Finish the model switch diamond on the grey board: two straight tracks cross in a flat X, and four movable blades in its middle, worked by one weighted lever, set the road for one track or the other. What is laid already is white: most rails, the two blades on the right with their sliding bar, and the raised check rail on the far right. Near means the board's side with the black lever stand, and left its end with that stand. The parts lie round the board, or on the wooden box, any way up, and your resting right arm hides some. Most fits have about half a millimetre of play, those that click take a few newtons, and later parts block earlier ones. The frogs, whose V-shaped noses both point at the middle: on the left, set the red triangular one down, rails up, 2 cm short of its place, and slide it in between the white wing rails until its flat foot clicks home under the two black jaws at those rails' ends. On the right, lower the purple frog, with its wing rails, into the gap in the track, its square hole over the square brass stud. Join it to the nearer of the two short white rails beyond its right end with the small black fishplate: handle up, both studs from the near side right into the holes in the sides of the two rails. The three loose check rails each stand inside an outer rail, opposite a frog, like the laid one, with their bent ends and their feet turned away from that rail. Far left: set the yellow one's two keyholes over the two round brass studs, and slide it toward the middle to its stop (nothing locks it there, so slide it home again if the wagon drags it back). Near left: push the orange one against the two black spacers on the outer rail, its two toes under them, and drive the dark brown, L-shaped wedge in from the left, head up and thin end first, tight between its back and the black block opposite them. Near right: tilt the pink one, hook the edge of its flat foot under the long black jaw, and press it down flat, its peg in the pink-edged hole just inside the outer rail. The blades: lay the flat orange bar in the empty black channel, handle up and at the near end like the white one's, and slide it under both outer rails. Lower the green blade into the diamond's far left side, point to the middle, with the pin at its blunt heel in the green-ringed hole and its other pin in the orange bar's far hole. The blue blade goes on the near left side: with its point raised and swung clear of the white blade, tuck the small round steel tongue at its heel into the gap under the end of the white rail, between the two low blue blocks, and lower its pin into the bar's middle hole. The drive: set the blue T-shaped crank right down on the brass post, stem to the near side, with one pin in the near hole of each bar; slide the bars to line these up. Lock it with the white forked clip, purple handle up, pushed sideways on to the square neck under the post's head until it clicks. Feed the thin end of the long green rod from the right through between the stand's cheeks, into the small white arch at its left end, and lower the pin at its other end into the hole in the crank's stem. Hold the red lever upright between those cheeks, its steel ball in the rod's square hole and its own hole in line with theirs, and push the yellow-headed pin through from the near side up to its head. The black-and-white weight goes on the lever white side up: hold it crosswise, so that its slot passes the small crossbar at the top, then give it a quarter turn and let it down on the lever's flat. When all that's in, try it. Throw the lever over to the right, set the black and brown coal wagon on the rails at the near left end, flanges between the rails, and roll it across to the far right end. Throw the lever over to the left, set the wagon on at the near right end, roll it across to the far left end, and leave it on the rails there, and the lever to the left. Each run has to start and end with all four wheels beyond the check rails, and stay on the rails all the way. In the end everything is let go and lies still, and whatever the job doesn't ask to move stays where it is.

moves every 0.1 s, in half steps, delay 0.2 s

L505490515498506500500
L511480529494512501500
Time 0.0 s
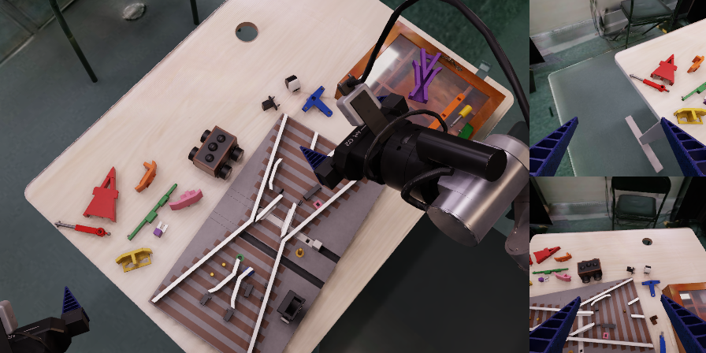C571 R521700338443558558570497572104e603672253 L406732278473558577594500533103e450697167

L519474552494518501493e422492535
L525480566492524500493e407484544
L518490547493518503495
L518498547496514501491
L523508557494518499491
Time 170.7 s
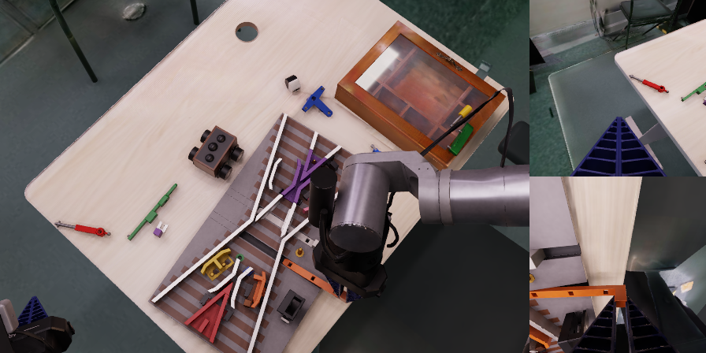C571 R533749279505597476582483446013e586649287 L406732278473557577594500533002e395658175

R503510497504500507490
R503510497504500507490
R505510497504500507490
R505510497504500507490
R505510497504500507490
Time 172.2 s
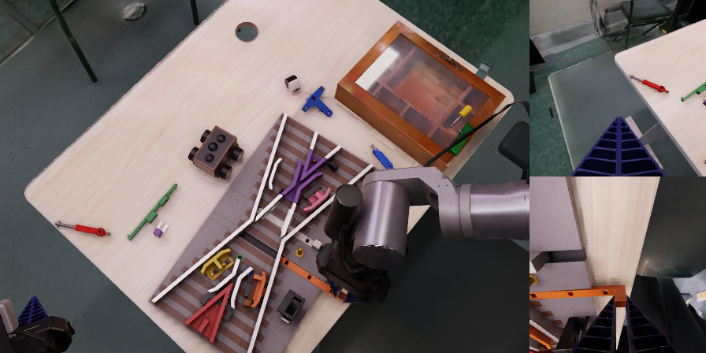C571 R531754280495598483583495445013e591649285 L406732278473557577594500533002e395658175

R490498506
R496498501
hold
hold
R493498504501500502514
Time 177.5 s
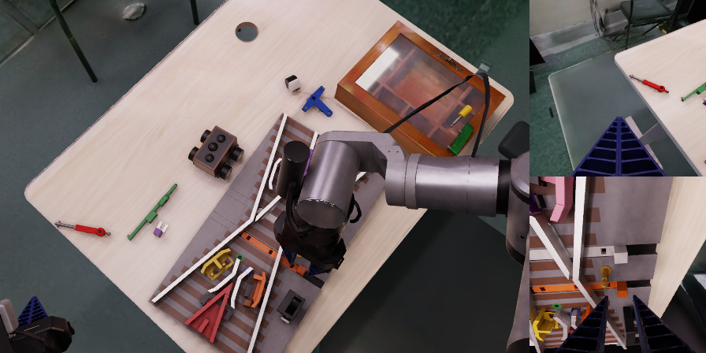C571 R515747293494598483583495445033e578651290 L406732278473557577594500533002e395658175

R548458540509500496500
R550464539510500494500
R531476524507500497500
R533482526507500497507
R547482536507500496507
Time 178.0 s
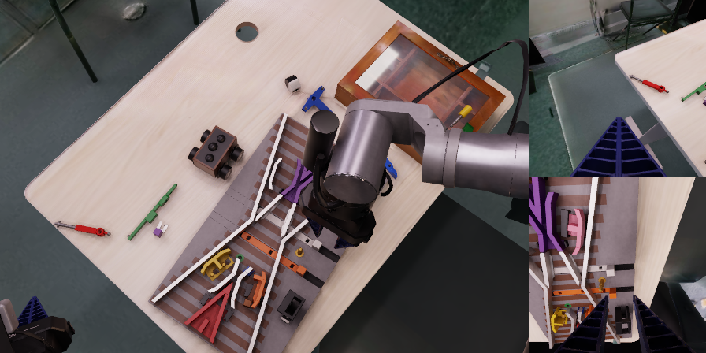C571 R526735302498600491583496444033e586641290 L406732278473557577594500533002e395658175

R559480545507502496505
R539488526e521492489
R539492528505502497505e519496488
R549490536507500496500
R563488546510502494500
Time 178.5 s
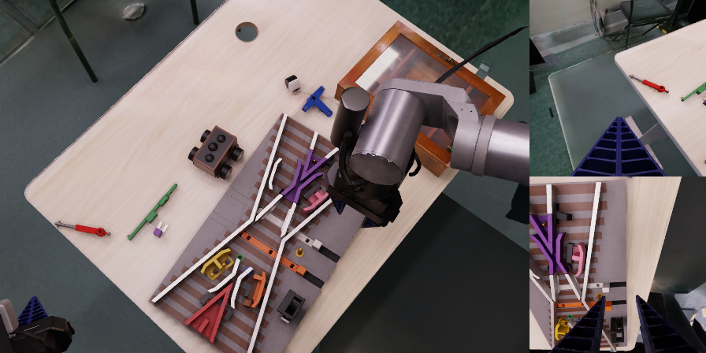C571 R536731310500600495583497444042e591636288 L406732278473557577594500533002e395658175

R541494528505502495500
R541496528505502497500
R551494537505500497500
R565492546507502496500
R540496530505502497500
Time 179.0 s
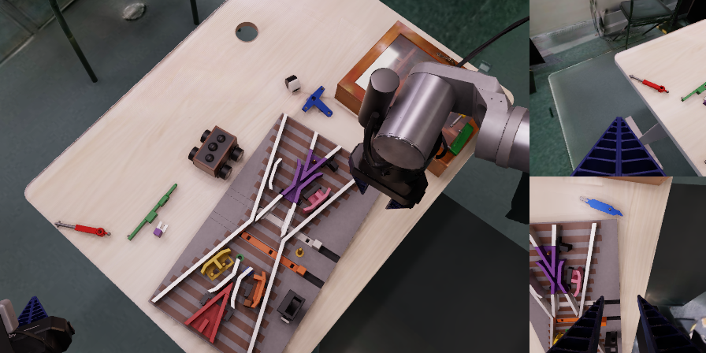C571 R549729320504600501583497444044e594633286 L406732278473557577594500533002e395658175

R541498528505502497508
R551500537507500496508
R566498544508504494505
R543500529505502497500
R543500529505502497500
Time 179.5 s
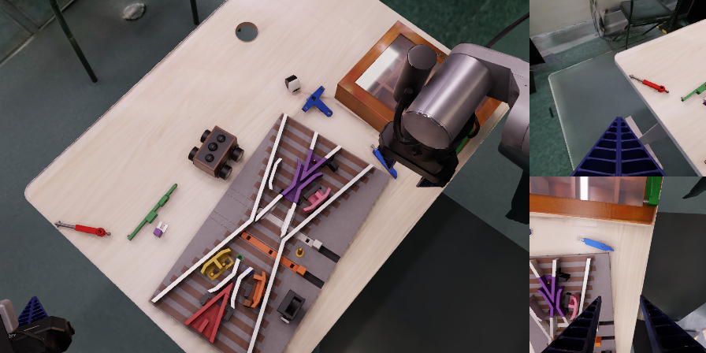C571 R561728329507599507583498444052e597630284 L406732278473557577594500533002e395658175

R551502537507500496500
R565502546508502494500
R544502529505502497500
R543506527505504497500
R553508535507502496500
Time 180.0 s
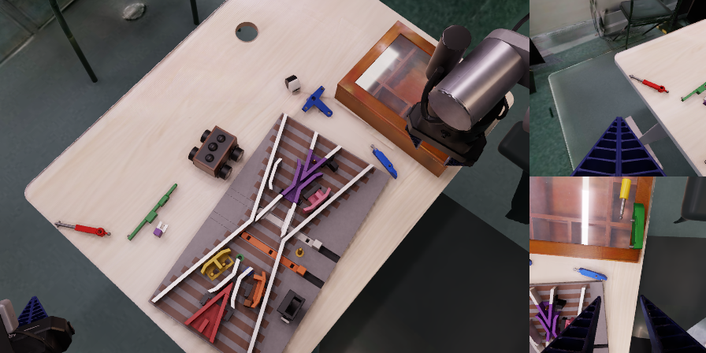C571 R572728338510599512582498443052e598630283 L406732278473557577594500533002e395658175

R560508541510502494500
R541508526505500495500e503516497
R535512519503500497500e503520497
R530512520505502497500
R532510520505502497500
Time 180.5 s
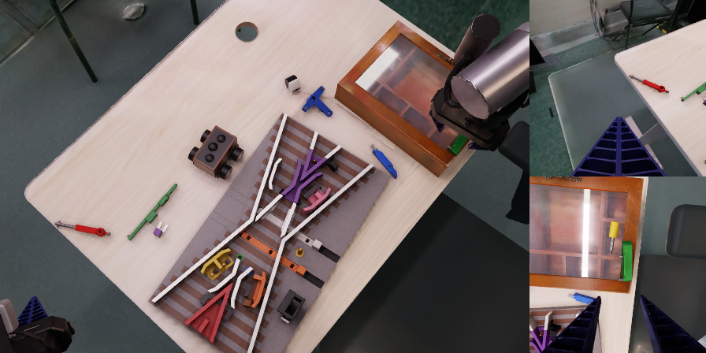C571 R582729346513598517582499443052e599632283 L406732278473557577594500533002e395658175

R523510516502500499500
R522510511502500499500
R516508510
R515508508502502499500
R513506507
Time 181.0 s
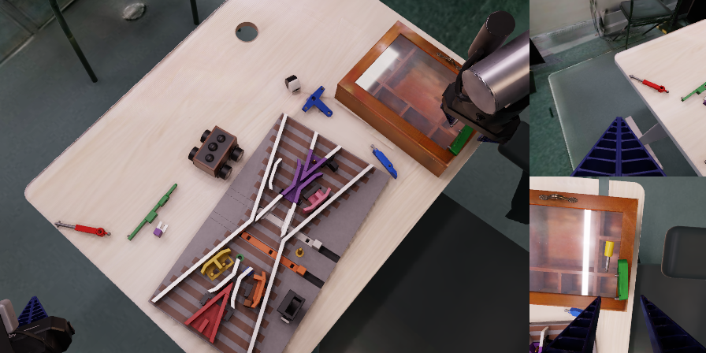C571 R588731350515597520582500443052e599634283 L406732278473557577594500533002e395658175

R515506506502500499500
R515506506
R511506505
R506504501
hold
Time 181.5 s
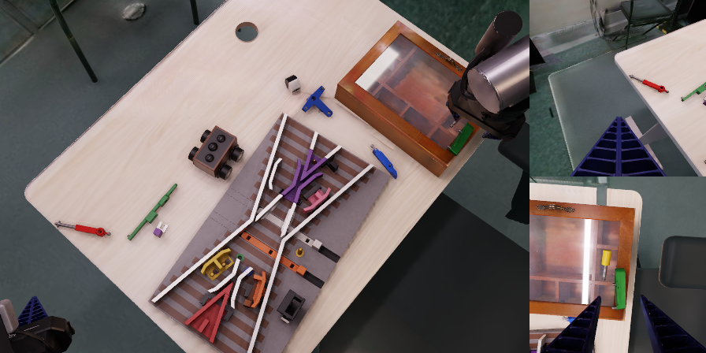C571 R591732352516596522581500442052e598635283 L406732278473557577594500533002e395658175

hold
hold
R502510500501500496482
R501518502503502497482
R500522500502502499490
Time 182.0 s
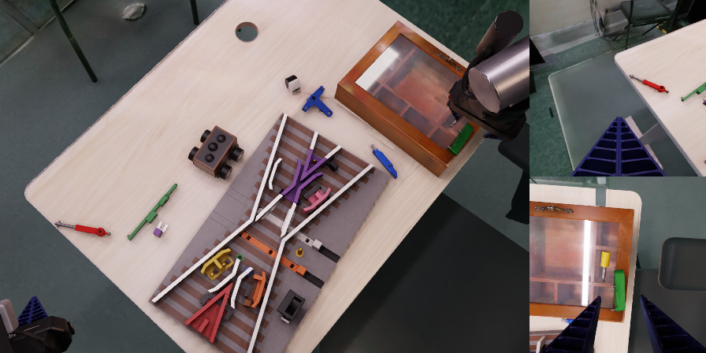C571 R591733352517596522581500442045e598636283 L406732278473557577594500533002e395658175

R504520501503502497500
R507514497
R502516499
R504518501502502499500
R504520501
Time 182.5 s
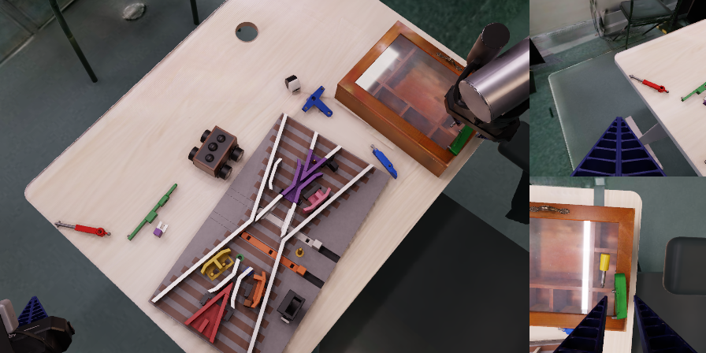C571 R591736353518595524580500440035e597638283 L406732278473557577594500533002e395658175

R504518499501500496500
R504516499
R504514501
R505514503
R506510501
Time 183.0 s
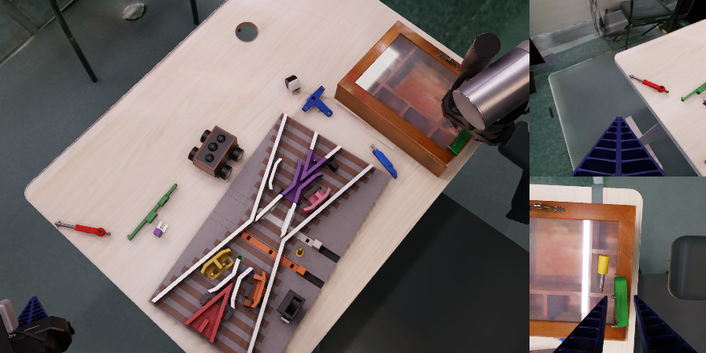C571 R591741353520595525580499440035e596640284 L406732278473557577594500533002e395658175

R504506501
R504504501
R502504500500500498464
R502502500500500498464
R500502500500500500478
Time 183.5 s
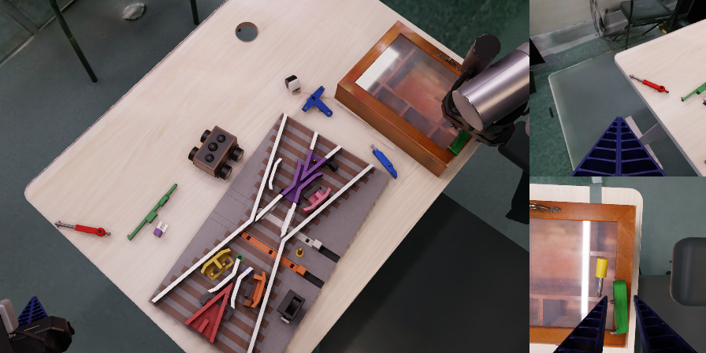C571 R592742353520595525580499440022e595641284 L406732278473557577594500533002e395658175

R498502500500500500484
R498502500500500500484
R498502500500500500484
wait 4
R499480498 L509480504500500498500
R499458498 L517462506499502496500
R483436494497506505490 L531438518500504490505
R459426490495510513490 L542428522501506486505
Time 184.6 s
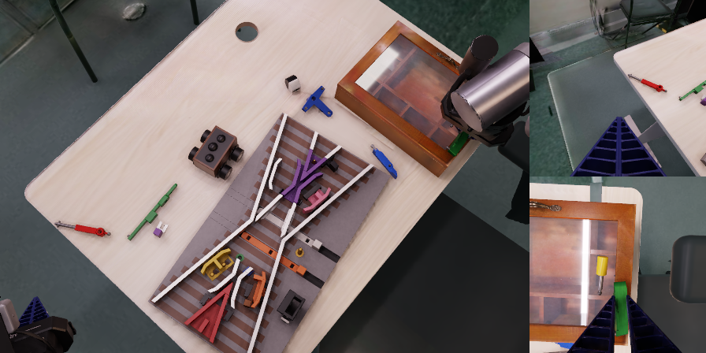C571 R592739352521595525580498440016e596639284 L409729278475559577595498533002e394656176

R437428487491516522490 L562422531502508484510
R432434482486520525490 L572428534502508482509
R432448482487520521490 L570440533502508484512
R440456484490518518490 L563454527501506486508
R441464482490514518490 L559460526501506488505e508514529
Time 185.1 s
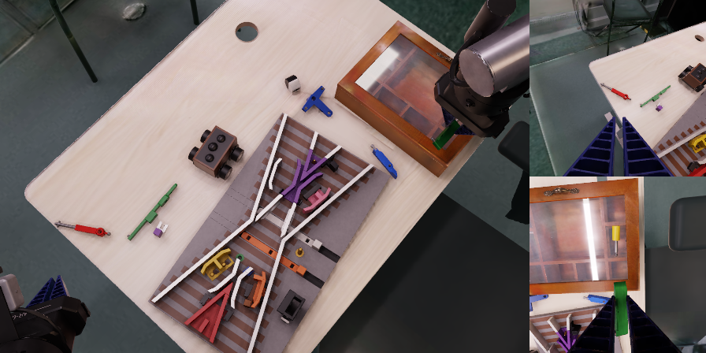C571 R577724347506599512570505428016e597632284 L424713284488562578595484528014e392651181

R439468481490514516490 L559466526501506488510e511520529
R437470481489514514490 L558470526503504488510
R431472479488512516490 L558472526501504488506
R455480489493508511490 L539480517500502492500
R458484488492508508490 L536482521502502492509
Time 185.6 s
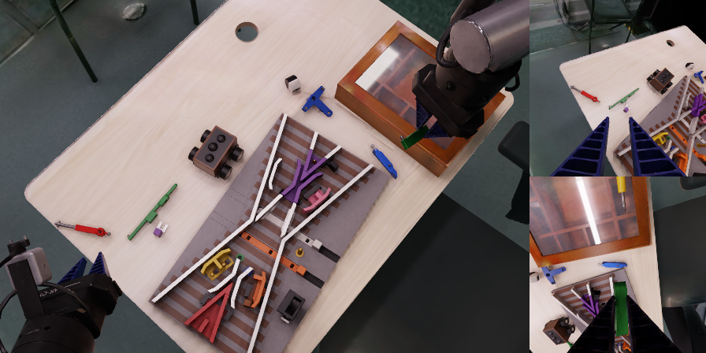C571 R560716342493600502559506419016e595632286 L439705290499563578593473523027e394653190

R441484480489512512490 L550484524500504490509
R429480479489514514490 L559480528501504488506
R458484486492508508490e491514504 L536484521502502492500
R454486485492506508490e488516505 L538488521500504490500
R443488480487512509490 L549490526499504487500
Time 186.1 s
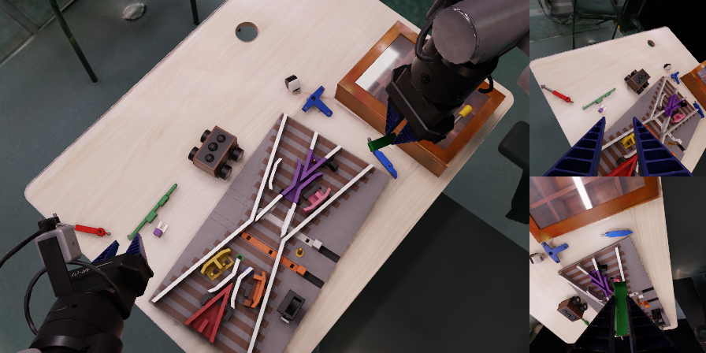C571 R546712337483598494550503414016e591633288 L452701296507562578591464520036e398656199

R432488476487512513490 L561486531501506486500e527524535
R454488487492508508490 L538490521500504490500e518520519
R456490487492508506490 L532498522499502487500
R441488480487510509490 L540502532500504484500
R432490476485512513490 L549504536500506482500
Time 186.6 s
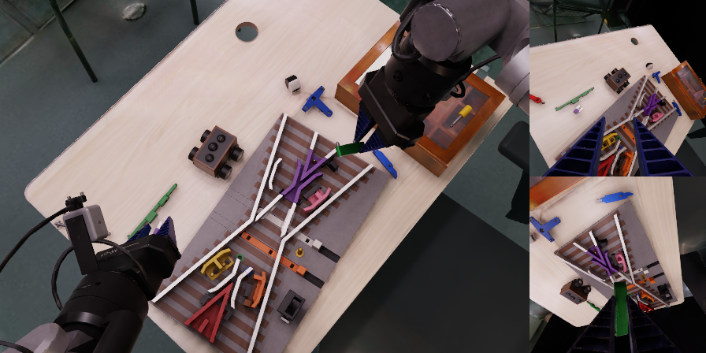C571 R534711333476596487543498410016e588636290 L462699302516561577588455517036e402659204

R456492487492508508490 L529502525500504490500
R456492487492508506490 L508500510
R441490482487512509490
R427492477485512513490
R456494487490508508490
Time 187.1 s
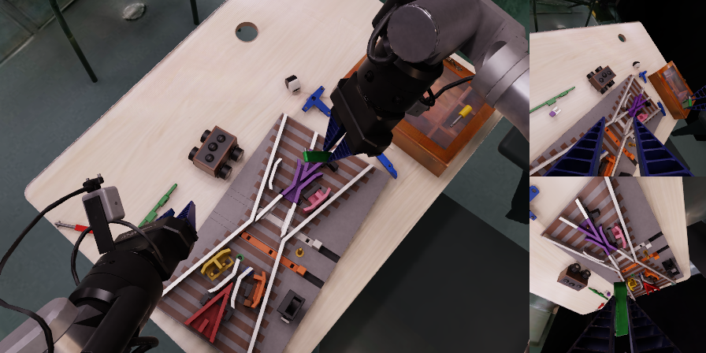C571 R519709327466592479535491407016e584640291 L469700306523560577584448515036e405661208

R456494487490508508490
R442494484486512509490
R429496477483512510490
R456496487488508507490
R456498487488508507490
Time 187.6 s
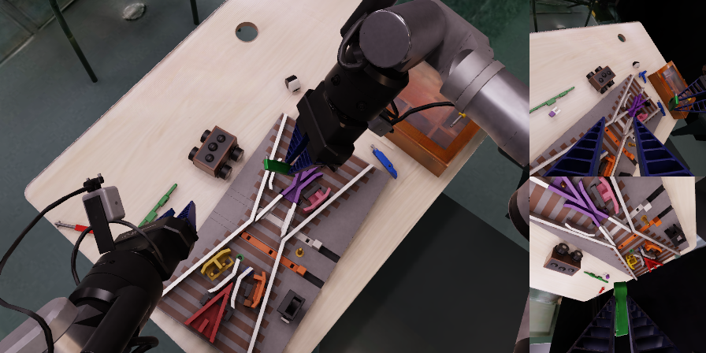C571 R504709322457585471527481405016e578644293 L469700307523559577584448514036e405661208

R443500482482512508490
R434500476479512511490
R439502481479512511490
R444504485479512509490
R450502486482512508490
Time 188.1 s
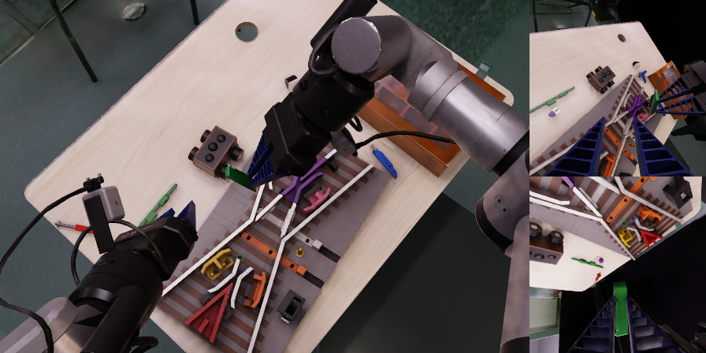C571 R490709316448576462521468407016e571649293 L469700307523559577584448514036e405661208

R472500495488508505490e481520495
R479502495493504504490e482518496
R479506495491504502490
R479506493491504502490
R482502496493504503490
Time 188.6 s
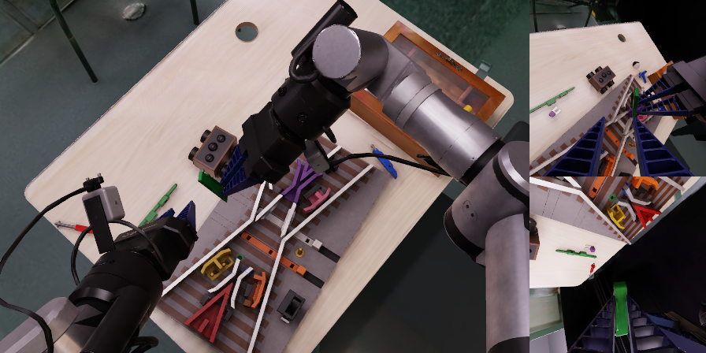C571 R480711313442569457517459411016e564654293 L469700307523559577584448514036e405661208

R486502497495504503490
R488502499
R488502497496504501490
R488502497494504501490
R488502497495502503490
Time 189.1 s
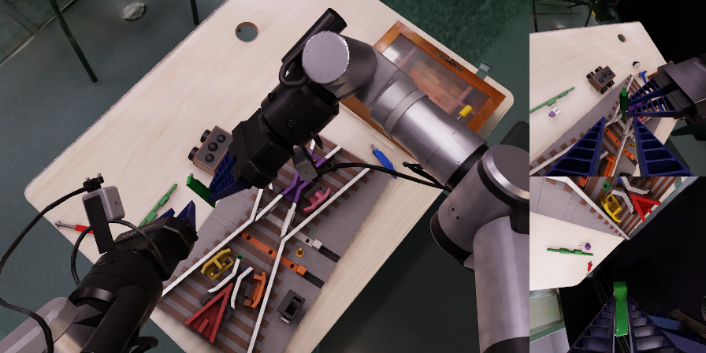C571 R476711312440566456515455412016e561656293 L469700307523559577584448514036e405661208

R494500501
hold
hold
hold
hold
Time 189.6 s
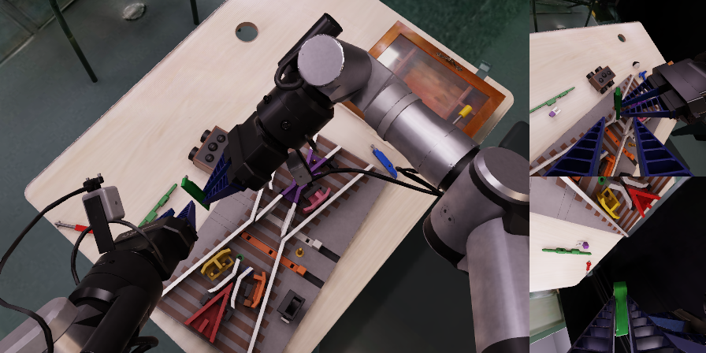C571 R475712311439565455515454413016e560657292 L469700307523559577584448514036e405662208

L503506505502500500482
L504512511502500500482
L507516512500500498489
L504512509
L504512507
L506514510502502500500
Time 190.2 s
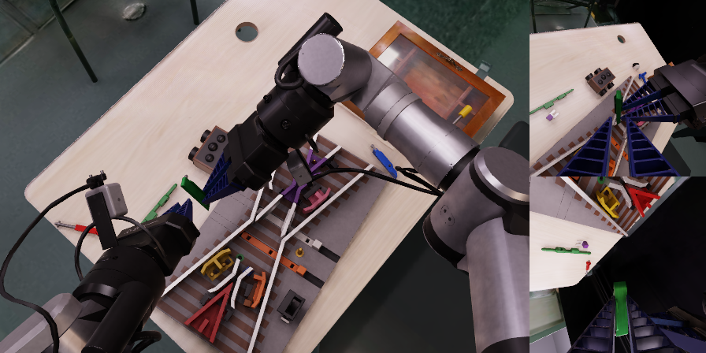C571 R475712312438565455515453413016e560657292 L469702309524559578584448514019e406663208

L507516512
L504514507
L504510509
L505510512
L505510512
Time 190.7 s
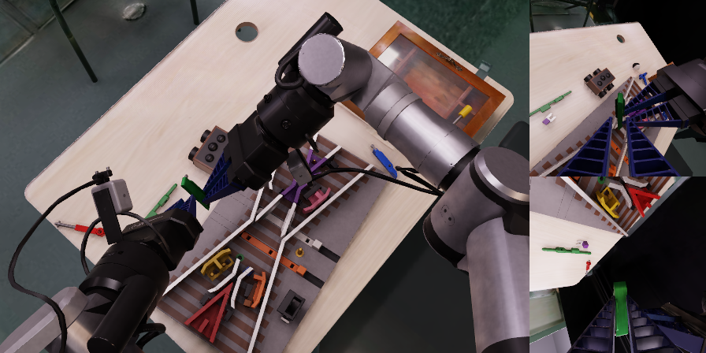C571 R475712312438565455515454413016e560657292 L470705312524558578584448513019e408664210

L505508512
L505508512
L505508512
L504506507
L503502503500500500481
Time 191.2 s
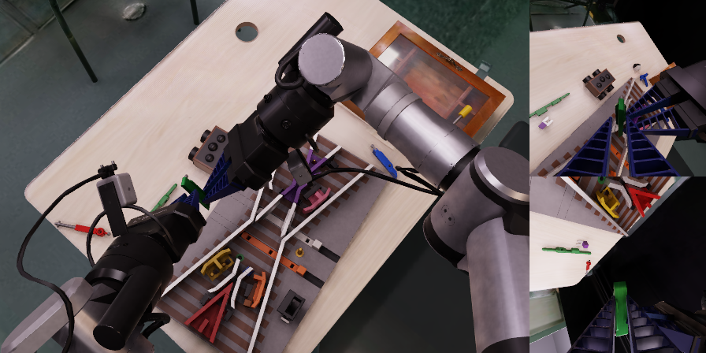C571 R475712312438565455515454413016e560657292 L471707314524558578584448513019e409665211

L504500501500500500481
L500502500500500502492
L498502500500500502494
L498502500500500500494
L500502500500500500494
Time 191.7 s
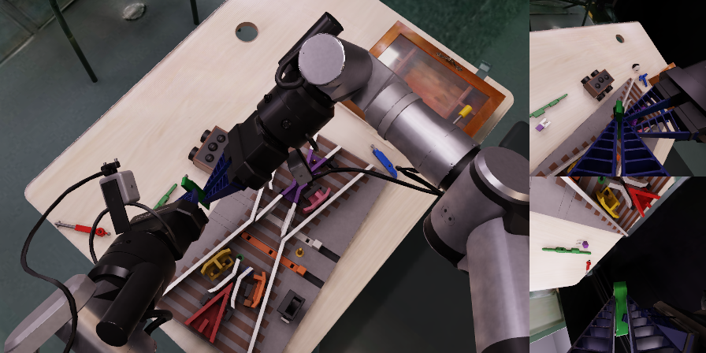C571 R475712312438565455515454413016e560657292 L472707315524558578584448512006e410665212

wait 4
R500502498500500500514
R500500498500500500509
R500500500500500500507
hold
hold
hold
R513486507
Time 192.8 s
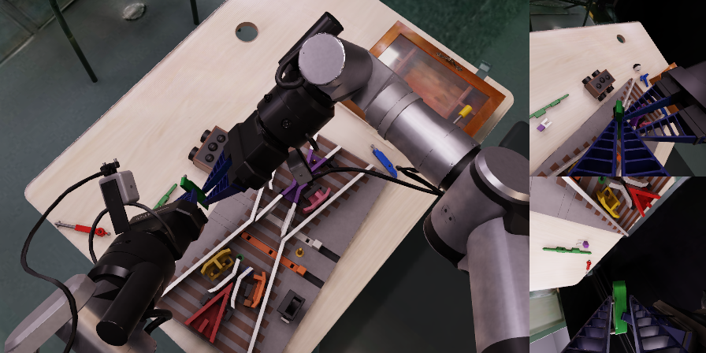C571 R475712312438565455515454413025e560656293 L471707315524558578584448513006e410665212

R526474519
R538460530
R541452534
R536458531
R543470527499508487500
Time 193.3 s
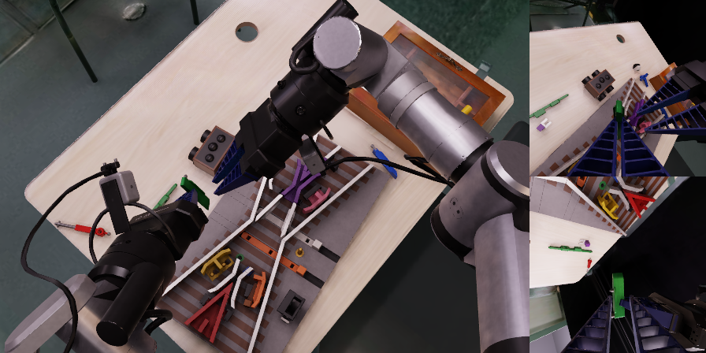C571 R482705316439565455515453413025e563652294 L471707315524558578584448513006e410665212

R556476526498514475500
R566484526500516467500
R565490522500518467500
R567496520501518469500
R571500523503518470500
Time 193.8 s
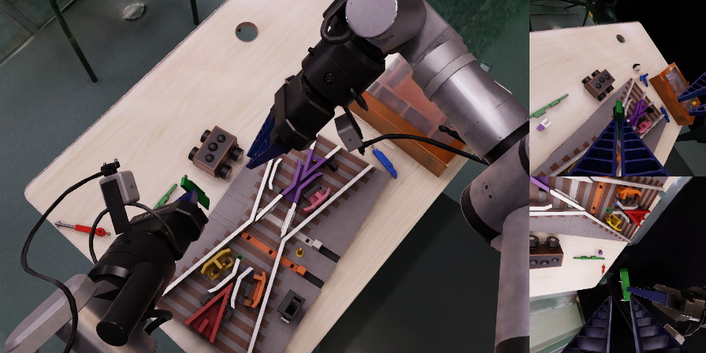C571 R497699324449577462491451413025e571644295 L471707315524558578584448513006e410665212

R550502516503512480500
R550506514502512482500
R561512519502516476500
R559512518503514478500
R556514515502514482500
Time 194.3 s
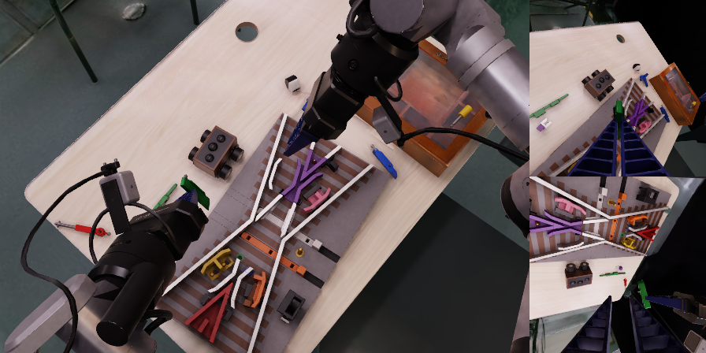C571 R511700328460586469471456415025e578639294 L471707315524558578584448513006e410665212

R563520519503518480500
R561522519503516480500
R558526516503516480500
R561532519505518479500
R562532517505516481500
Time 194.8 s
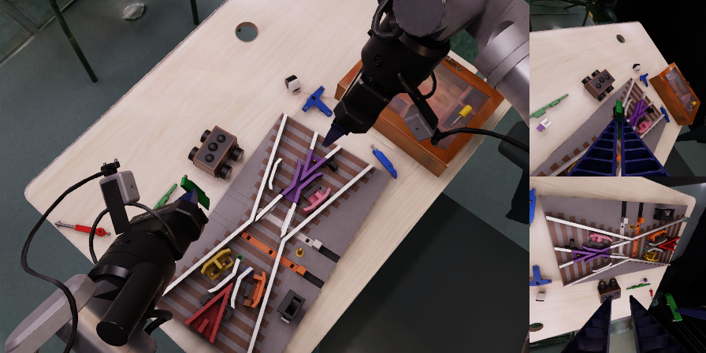C571 R525704333470592476452464420025e583635292 L471707315524558578584448513006e410665212

R556536515504516482500
R558544516505518481500
R556546513505518481500
R552548514507518481500
R550554514506518483500
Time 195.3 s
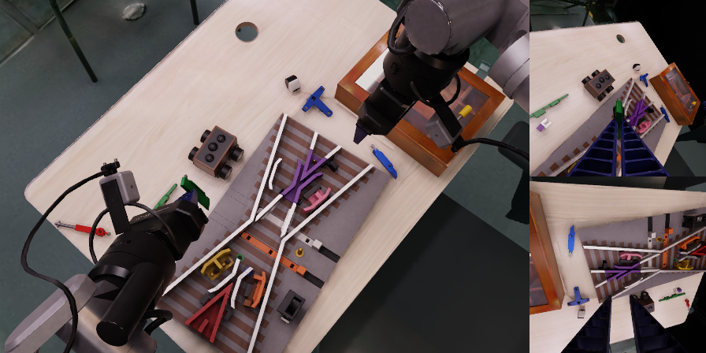C571 R539713338483597484435477428025e587635290 L471707315524558578584448513007e410665212

R551558510506518483500
R532536505505510489500
R524540504504508491500
R531554509507514487500
R536568502506516485500
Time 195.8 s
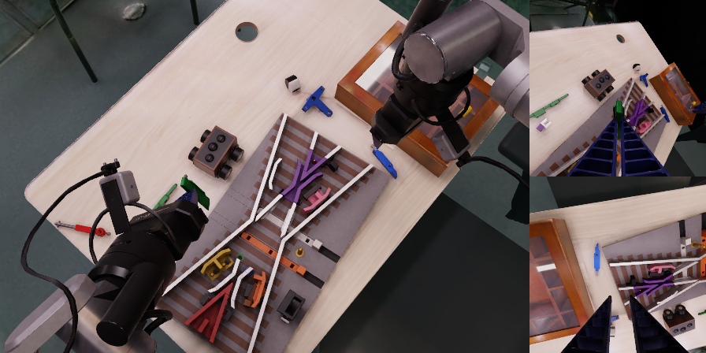C571 R549724341493599492424490436025e589637289 L471707315524558578584448513007e410665212

R522548501504510491500
R514540501501504494500
R514538503
R513538499500502498500
R512530501
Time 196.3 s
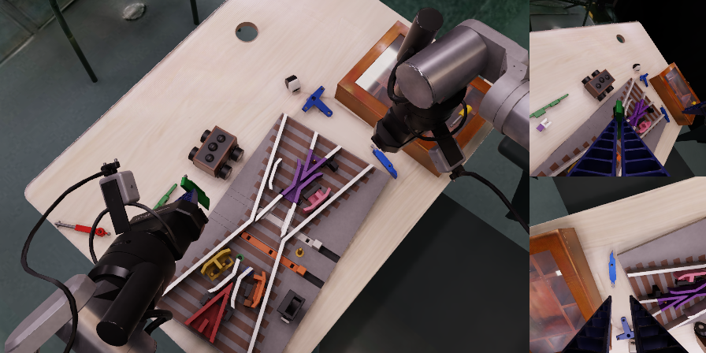C571 R554736342500600496418497442025e588642289 L471707315524558578584448513007e410665212

R508526500500502498500
R508522500
R506518499
R508518500501502496500
R506518499
